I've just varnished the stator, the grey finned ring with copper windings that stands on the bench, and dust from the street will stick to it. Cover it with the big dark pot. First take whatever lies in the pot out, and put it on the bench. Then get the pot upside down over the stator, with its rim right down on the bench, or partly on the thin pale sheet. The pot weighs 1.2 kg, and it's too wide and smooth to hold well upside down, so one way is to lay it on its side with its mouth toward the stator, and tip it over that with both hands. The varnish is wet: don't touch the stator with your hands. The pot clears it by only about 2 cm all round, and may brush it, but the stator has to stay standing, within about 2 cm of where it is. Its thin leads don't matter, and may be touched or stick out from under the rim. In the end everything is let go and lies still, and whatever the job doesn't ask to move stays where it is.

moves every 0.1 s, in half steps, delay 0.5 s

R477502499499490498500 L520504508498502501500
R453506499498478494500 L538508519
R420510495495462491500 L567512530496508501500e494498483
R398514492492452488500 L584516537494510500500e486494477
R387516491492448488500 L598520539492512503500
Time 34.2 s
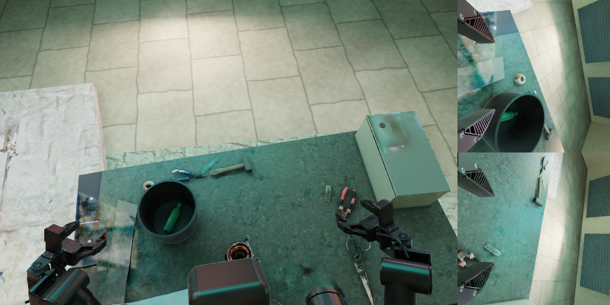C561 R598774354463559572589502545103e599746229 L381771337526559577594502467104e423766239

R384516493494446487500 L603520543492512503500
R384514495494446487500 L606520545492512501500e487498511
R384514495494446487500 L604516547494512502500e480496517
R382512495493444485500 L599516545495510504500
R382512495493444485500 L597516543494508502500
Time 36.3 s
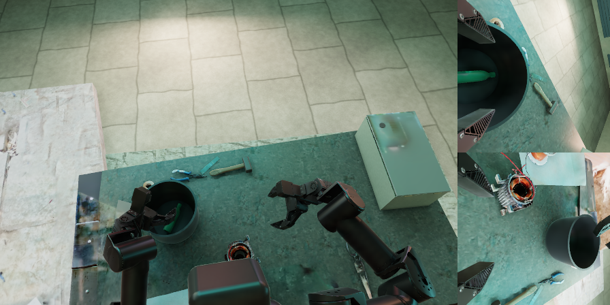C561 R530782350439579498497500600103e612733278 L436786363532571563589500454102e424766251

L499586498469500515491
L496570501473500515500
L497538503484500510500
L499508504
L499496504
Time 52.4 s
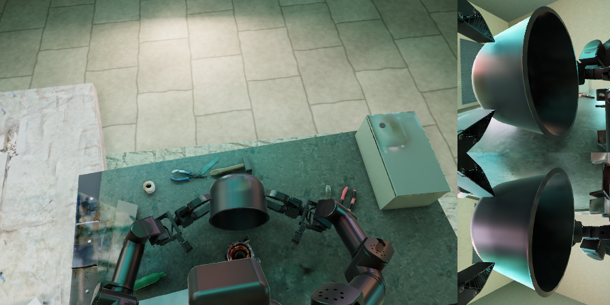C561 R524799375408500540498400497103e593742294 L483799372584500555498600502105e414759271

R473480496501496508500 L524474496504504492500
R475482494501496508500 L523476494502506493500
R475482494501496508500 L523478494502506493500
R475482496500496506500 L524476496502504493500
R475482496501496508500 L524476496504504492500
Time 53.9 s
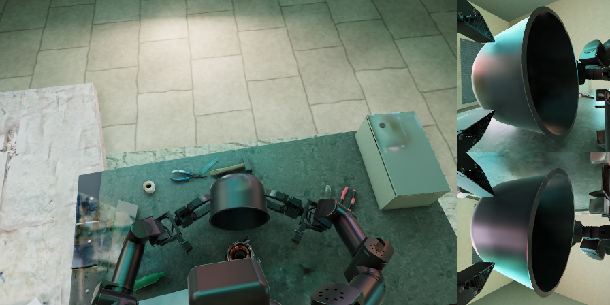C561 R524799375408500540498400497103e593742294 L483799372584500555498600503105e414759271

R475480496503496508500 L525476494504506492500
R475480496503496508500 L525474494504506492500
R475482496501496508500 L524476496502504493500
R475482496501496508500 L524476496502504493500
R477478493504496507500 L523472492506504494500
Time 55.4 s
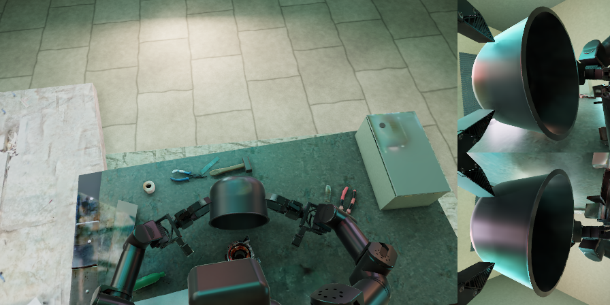C561 R524796370408493539500402481103e597743289 L483795368584493554497598518105e412760266

R493492454530478494500 L519490449527526512500
R494496456525472487500 L516496454523528518500
R495498461522470484500 L513500458520530521500
R496504463519470481500 L511506458514532523500
R497510459514470478500 L511514456510534524500
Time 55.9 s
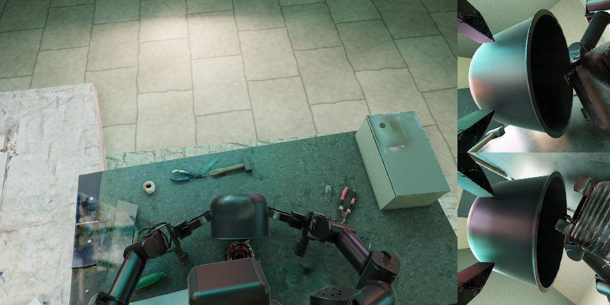C561 R525795357404484524503413451103e599743285 L485794354590483539495587548105e408759262

R501518458511468475500 L506518456507534527500
R505522458510468473500 L505522458506532530500
R509522463510470473500 L497524461508532529500
R509524463510472473500 L495524461508530529500
R507524466514472474500 L497524465510528530500
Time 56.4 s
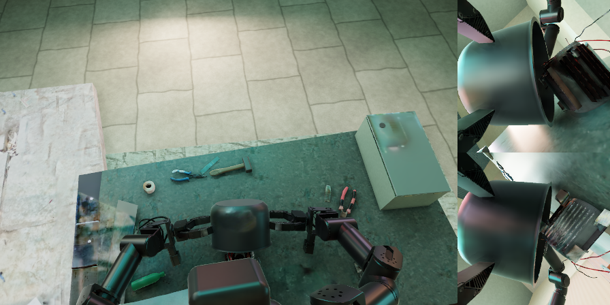C561 R524796347400495499505422438103e601740287 L487795344599494516495579562105e403755265

R504522469516472473500 L501522470514528529500
R499520471524478477500 L503520472520524527500
R495514472530482483500 L505516471527520525500
R490508463536488494500 L510510467535512516500
R489508461540494501500 L513506464540506506500
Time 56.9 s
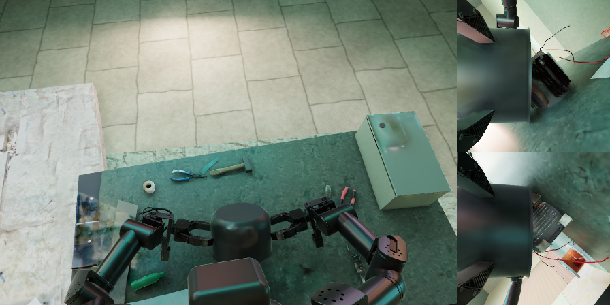C561 R527801336407520470507428431103e605733291 L487801332597520486495573568105e398749272

R490510457538496506500 L515508457540504499500
R486508458537496509500 L516510454537504498500
R486510465532498508500 L516510461533504497500
R489514468528500508500 L516510467528502497500
R489512472519498506500 L516508471520502497500
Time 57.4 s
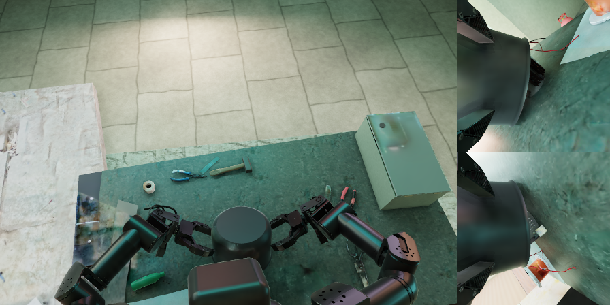C561 R528807329416542467505446416103e610728288 L487806326589543481492554583105e393745272

R489512474512498504500 L517506475514502497500
R490510478508498504500 L517504482509502497500e504508480
R490510478505498503500 L517502482508502497500
R492508482 L516500484
R494508483 L512500485
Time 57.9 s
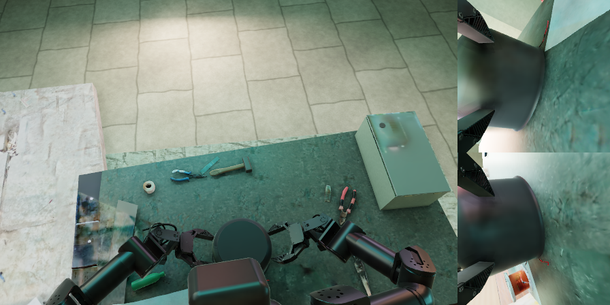C561 R528811324414548481507474404103e617724279 L487811320588548494492527596105e387744260

R495508485 L511500488
R497508486497500499500 L507502489497502499500
R500508487 L505504490
R502508489 L503506491496502501500
R505506490 L499508490
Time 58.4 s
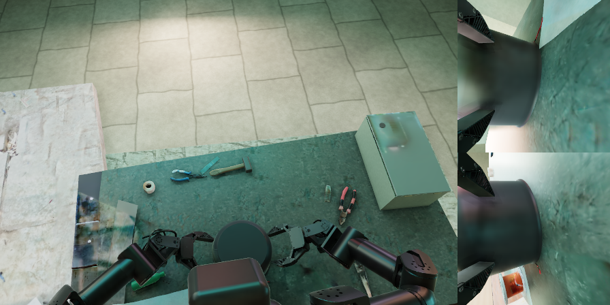C561 R528812322414548484508481402103e617724277 L487813319587549498491519598105e386744257

R506506494497498499500 L497508491
R503504497 L497506492
L497506492
L498506494
L498506494
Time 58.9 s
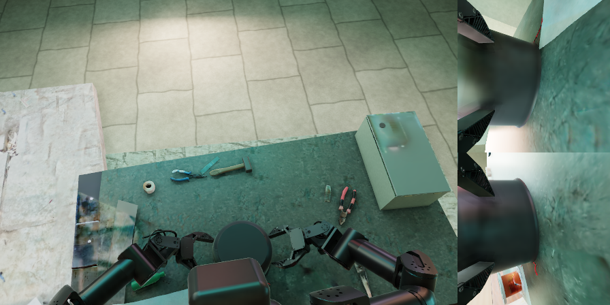C561 R529813321414548484508480402103e617724277 L487813318587549498492519598105e386744257

L501504496
L501504496
L501504496
L499504496
L499504496
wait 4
R515494501 L487496498
R528490503 L472490499
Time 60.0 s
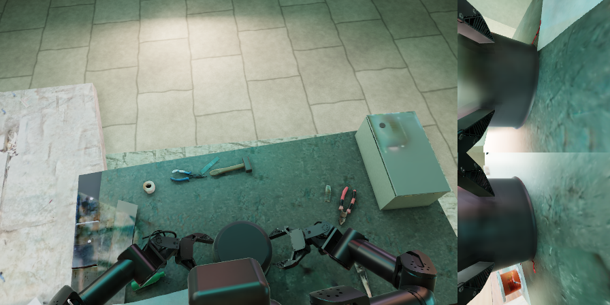C561 R529814321414549483508479402103e617724277 L487813317587549497492520598105e385743256

R542480507 L459478503
R547472507 L453466510
R549458507 L450454508
R546448506 L452444508
R536452507 L461448509
R528462508 L469458508
R514478504 L484476508
R506490504 L494488506
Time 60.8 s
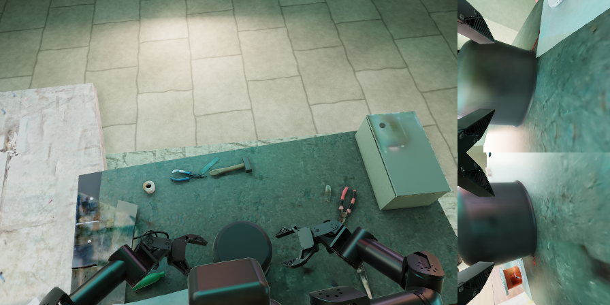C561 R537809321414548482508479403103e620720275 L479810315587549496493522597104e381739255

R499496503 L500492506
R501496502 L499492509
R501496502 L499494509
R501498504 L499494509
R501498502 L500494506
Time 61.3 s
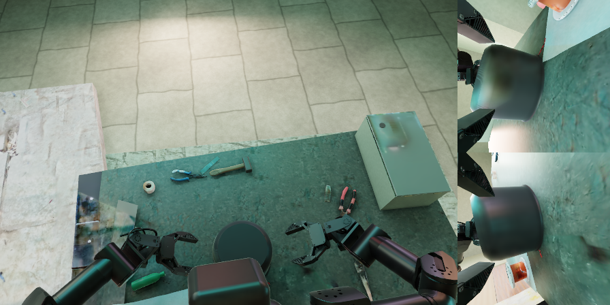C561 R544801322415549482508479403103e623713273 L472802315587549496492522597104e376731253

L500496506
L499498504
hold
hold
hold
hold
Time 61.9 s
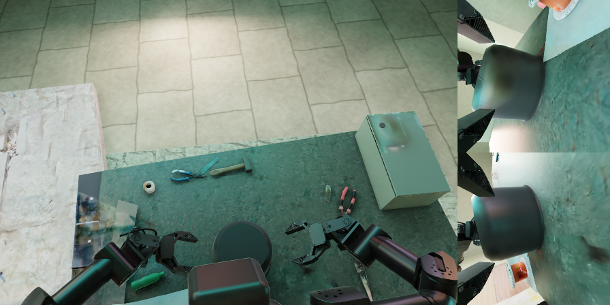C561 R544801322414549482508479403103e623713273 L472801316587549496493521598104e375731253

hold
hold
hold
hold
hold
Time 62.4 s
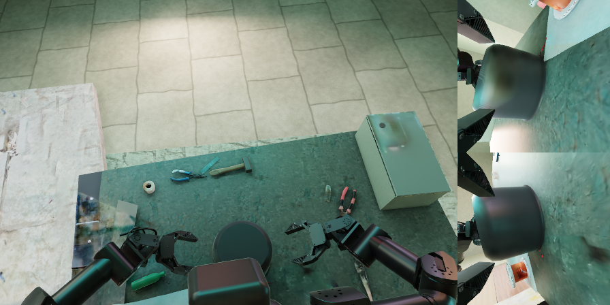C561 R544801322414549482508479402103e623713273 L472801316587549496492521598104e375731253

hold
hold
hold
hold
hold
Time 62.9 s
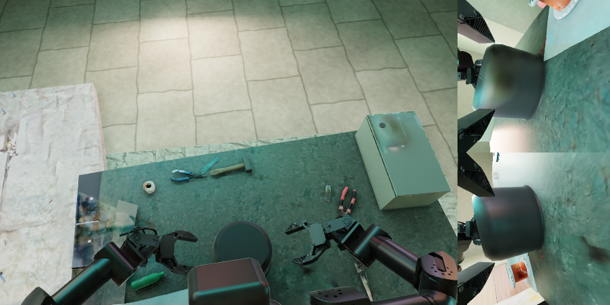C561 R544801322414549483508479402103e623713273 L472801316587549497492521598104e375731253

hold
hold
hold
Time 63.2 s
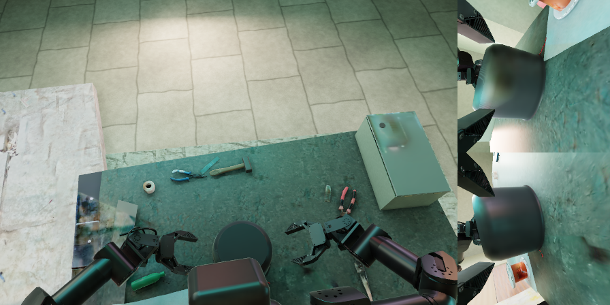C561 R544801322414549483508479402103e623713273 L472801316587549497492521598104e375731253

hold
hold
hold
hold
hold
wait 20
done
